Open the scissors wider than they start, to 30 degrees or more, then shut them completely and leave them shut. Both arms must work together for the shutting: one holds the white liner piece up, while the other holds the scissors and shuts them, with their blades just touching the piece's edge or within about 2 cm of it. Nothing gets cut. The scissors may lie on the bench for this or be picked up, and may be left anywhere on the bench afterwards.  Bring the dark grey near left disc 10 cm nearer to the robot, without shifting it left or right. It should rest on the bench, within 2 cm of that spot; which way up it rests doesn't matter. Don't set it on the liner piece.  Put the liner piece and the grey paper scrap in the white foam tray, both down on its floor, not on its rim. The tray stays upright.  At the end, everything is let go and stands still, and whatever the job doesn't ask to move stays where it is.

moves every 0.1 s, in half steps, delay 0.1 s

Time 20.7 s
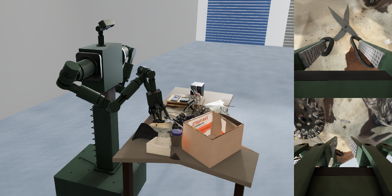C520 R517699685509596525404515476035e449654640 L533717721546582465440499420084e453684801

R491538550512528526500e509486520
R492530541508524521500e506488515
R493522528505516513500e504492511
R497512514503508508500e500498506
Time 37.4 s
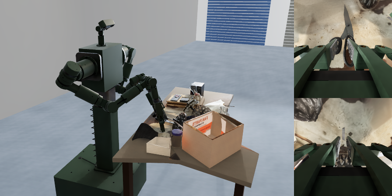C520 R525712672521598504483500598017e444659646 L531713722546582465440500420028e450683799

R500504500e504498482
R501504497
R502504499
R500506500
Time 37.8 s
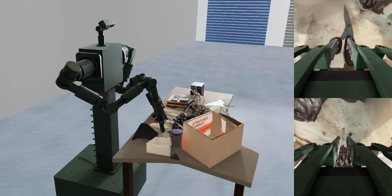C520 R525713672521598504483500599017e444659644 L531713722546582465440500420028e450683799

R500504500
R500504500
R500506500
R500504500e503498486
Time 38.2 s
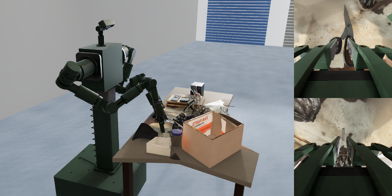C520 R525714672521598504483500599017e444659644 L531713722546582465440500420028e450683799

R502504499e503498484
R503504497
hold
R500504500
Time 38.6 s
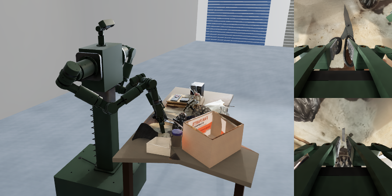C520 R525715672521598504483500598017e444659642 L531713722546582465440500420028e450683799

R500504500
R500500500
hold
R500500500
R498498501
hold
hold
R500502500
hold
hold
hold
hold
R500502500
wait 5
R500502500500500500483
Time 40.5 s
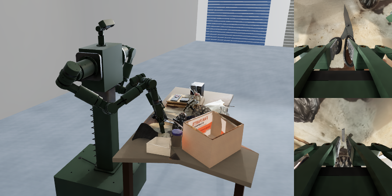C520 R525715672521598504483500599017e444659642 L531713722546582465440500420028e450683799

R500502500500500500483
R500498500500500500492
R498496501
R498496501
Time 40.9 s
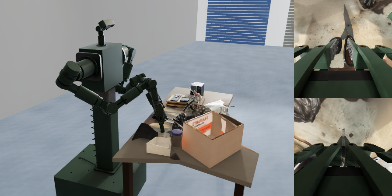C520 R525714672521598504483500599000e444659642 L531713722546582465440500420028e450683799

hold
hold
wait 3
R501496502
R501494502
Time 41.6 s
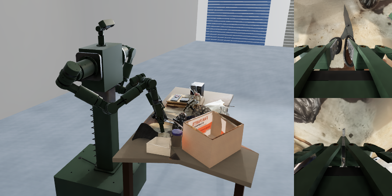C520 R525714672521598504483500599000e444659642 L531713722546582465440500420028e450683799

R501490502500500500518
R500486500500500500518
R500492500500500500516
hold
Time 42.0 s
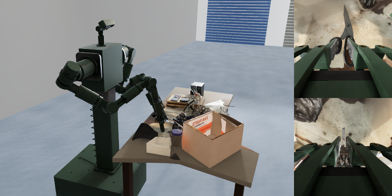C520 R525712672521598504483500599016e445658642 L531713722546582465440500420028e450683799

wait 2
R500502500
R500504500
R500504500
R500504500500498500500
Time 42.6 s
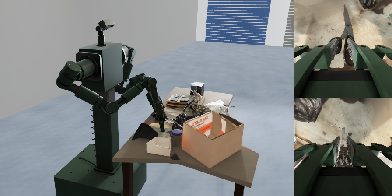C520 R525712672521598504483500599017e445658642 L531713722546582465440500420028e450683799

R500506500
R500506500
R500506500
R500504500
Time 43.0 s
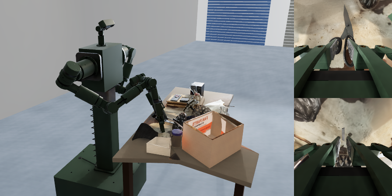C520 R525713672521598504482500598017e445658642 L531713722546582465440500420028e450683799

R500504500e502500487
R500506500e501500485
R501504497
hold
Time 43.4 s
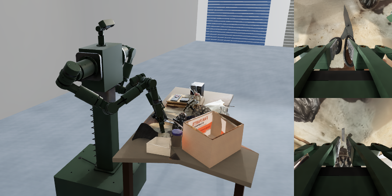C520 R525714672521598504482500598017e445658641 L531713722546582465440500420028e450683799

hold
hold
hold
R500502500
R500502500
hold
hold
hold
hold
R500502500
R500502500
hold
hold
hold
hold
R500502500
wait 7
R500502500500498500483
R500502500500498500483
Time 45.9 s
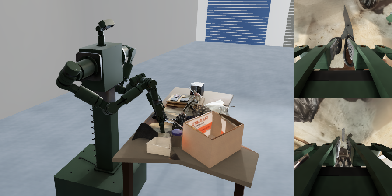C520 R525714672521598504482500598008e445658640 L531713722546582465440500420027e450683799

R497500499500498500493
R497498499
hold
hold
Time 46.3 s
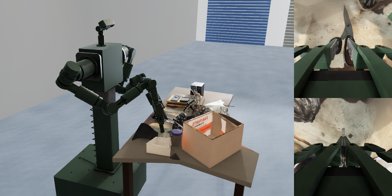C520 R525715672521598504481500598000e445658640 L531713722546582465440500420027e450683799

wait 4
R500498500500500500518
R500498500500500500518
R500500500500500500515
hold
hold
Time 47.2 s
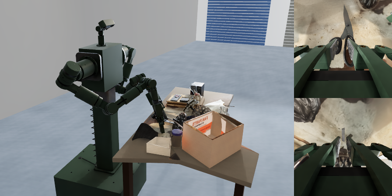C520 R525715672521598504481500598017e445658640 L531713722546582465440500420027e450683799

hold
hold
hold
R500502500
hold
hold
hold
hold
hold
hold
R500502500
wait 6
R500500500500502500483
R500500500500502500483
R500498500502500499492
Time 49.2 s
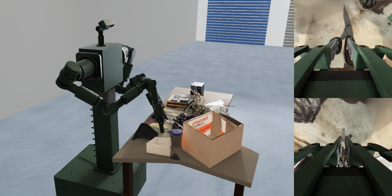C520 R525715672520598504481500598004e445659640 L531713722546582465440500420027e450683799

R498496501
hold
hold
hold
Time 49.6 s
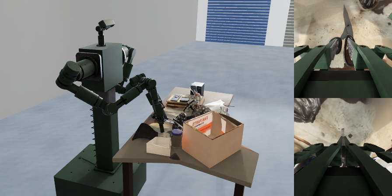C520 R525714672521598505481499598000e445659640 L531713722546582465440500420027e450683799

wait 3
R502498499
R502496499
R502490499498500501518
R500484500500500500518
R500490500500500500516
hold
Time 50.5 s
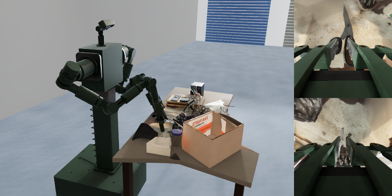C520 R525712672521598504481500598016e445658640 L531713722546582465440500420027e450683799

hold
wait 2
R502502499
R500504500
R500504500
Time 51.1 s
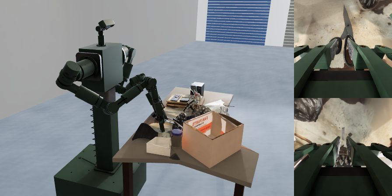C520 R525712672520598504481500598017e445658640 L531713722546582465440500420027e450683799

R501506497
R499506498
R499504498
R501504497
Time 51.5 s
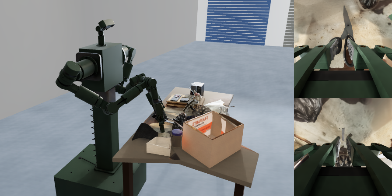C520 R525713672520598504481500598017e445658640 L531713722546582465440500420027e450683799

R502506499
R500506500
R499506498
R500506500
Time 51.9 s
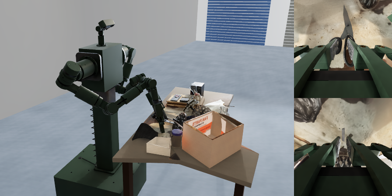C520 R525714672520598504481500598017e445658640 L531713722546582465440500420027e450683799

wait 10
R500502500
hold
hold
hold
hold
hold
hold
hold
R500500500500500500483
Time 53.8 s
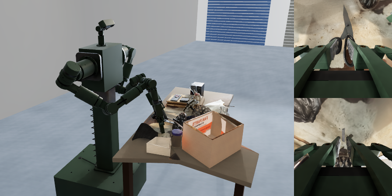C520 R525715672520598504481500598017e445658640 L531713722546582465440500420027e450683799

R500500500500500500483
R499500498500502500492
hold
hold
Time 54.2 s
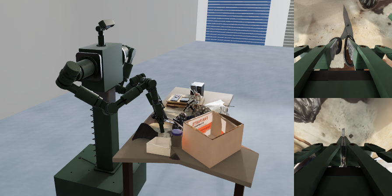C520 R525715672521598504481500598000e445659640 L531713722546582465440500420027e450683799

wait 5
R500498500500500500518
R500498500500500500518
R501500502500500500515
R500502500
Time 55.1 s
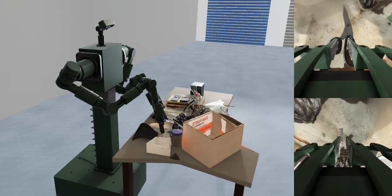C520 R525715671520598504482500598017e445659640 L531713722546582465440500420027e450683799

hold
hold
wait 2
R500500500500500500483
R500500500500500500483
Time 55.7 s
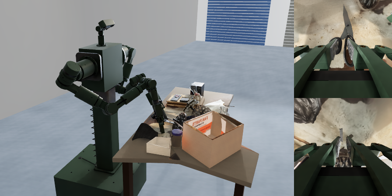C520 R525715671520598504482500598008e445659640 L531713722546582465440500420027e450683799

R501500502500500500493
hold
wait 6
R500500500500500500518
R500498500500500500518
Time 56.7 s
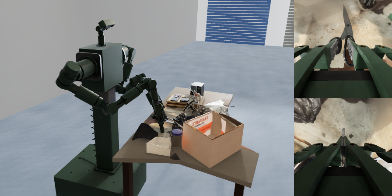C520 R525715671520598504482500598002e445658640 L531713722546582465440500420027e450683799

R500500500500500500515
hold
hold
hold
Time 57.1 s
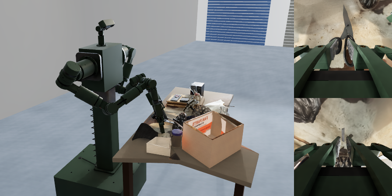C520 R525715672520598504482500598017e445658640 L531713722546582465440500420027e450683799

hold
hold
R499502498
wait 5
R500502500500498500483
R500502500500498500483
R500498500500500500493
R497496499
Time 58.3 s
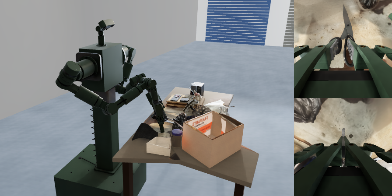C520 R525715671520598504481500598000e445659640 L531713722546582465440500420027e450683799

hold
hold
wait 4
R503498501
R503496503
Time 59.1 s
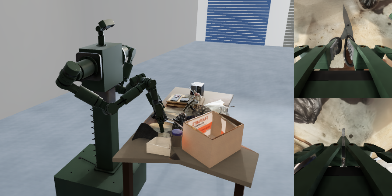C520 R525714671520598504481500598000e445658640 L531713722546582465440500420027e450683799

R501490502502500499518
R500486500502500499518
R502492499500500500516
hold
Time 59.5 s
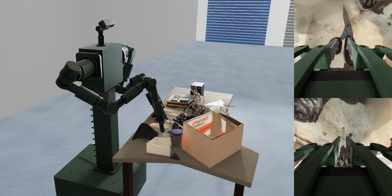C520 R525712671521598504482499598016e445658640 L531713722546582465440500420027e450683799

hold
hold
R498502501499500503500
R498504501498498507500
R498504501498498507500
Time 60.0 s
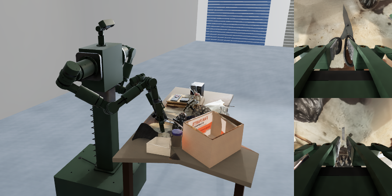C520 R525713672518598504481500598017e446656641 L531713722546582465440500420027e450683799

R497502499498500507500
R497504499499500509500
R497502499498498507500
R498502501498498505495
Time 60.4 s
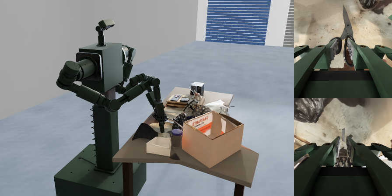C520 R524713671513599503481499598017e449653642 L531713722546582465440500420027e450683799

R498504501498500507495
R497504499499498509500
R497504499498498507500
R497504499498500507500
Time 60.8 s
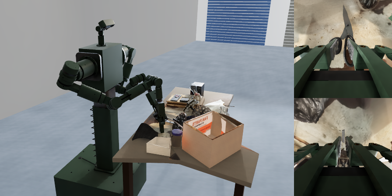C520 R524714671508600502480499598011e451650643 L531713722546582465440500420027e450683799

hold
hold
hold
hold
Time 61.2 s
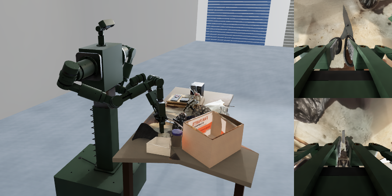C520 R523715671506600502480499598011e452648644 L531713722546582465440500420027e450683799

hold
R500502500
R500504500
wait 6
R500502500
hold
hold
hold
hold
R500500500498500501489
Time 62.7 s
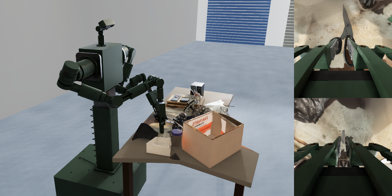C520 R523715671506600502480499598011e452648644 L531713722546582465440500420027e450683799

R500500500498500501489
hold
R499500504
hold
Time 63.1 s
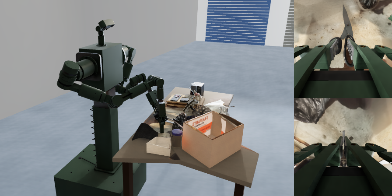C520 R523715671505600501480500598003e452648644 L531713722546582465440500420027e450683799

hold
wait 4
R499482496
R498464494
R493450481499500498497
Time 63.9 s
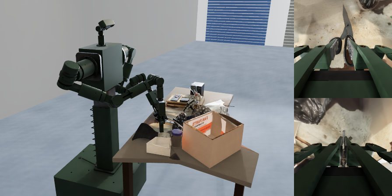C520 R523712671505600501480500598003e453648644 L531713722546582465440500420027e450683799

R484442468499500496497
R482440462
R481440460499500496497
R483438459
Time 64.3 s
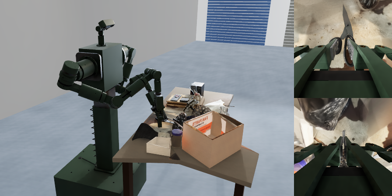C520 R519700664507600500480501598003e453647639 L531713722546582465440500420027e450683799

R483440459499500496497
R482440462
R482442464499500496497
R490454472
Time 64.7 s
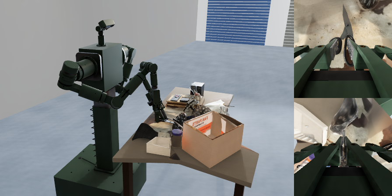C520 R514685654509600498480503598003e454646634 L531713722546582465440500420027e450683799

R493468481
R497484491e501500508
R499496498e498504511
hold
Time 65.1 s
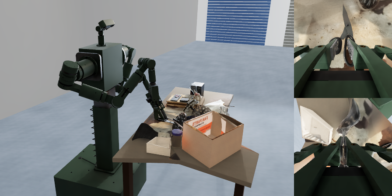C520 R513680652510599498480504598003e455645633 L531713722546582465440500420027e450683799

hold
hold
R514524467e492512477
R538576390499500496497e472534429
R543610327495502493497e453548396
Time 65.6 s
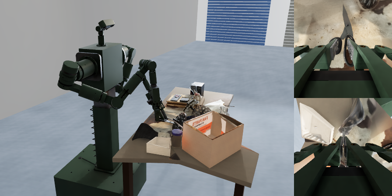C520 R518688641512599499479504598003e453647628 L531713722546582465440500420027e450683799

R521590349494502496497e457536418
R503538433e481512466
R498506488
hold
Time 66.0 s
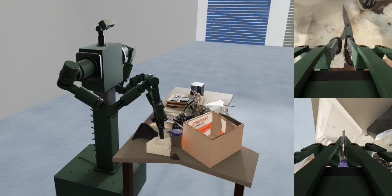C520 R521699622514599496480507598003e447653616 L531713722546582465440500420027e450683799

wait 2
R500512500
R501524502
R501528502
R500528500
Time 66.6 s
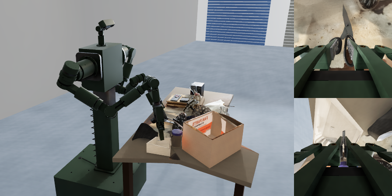C520 R521703623514599496480507598003e445654616 L531713722546582465440500420027e450683799

R500528500
R501526502
R499522503
R498522501
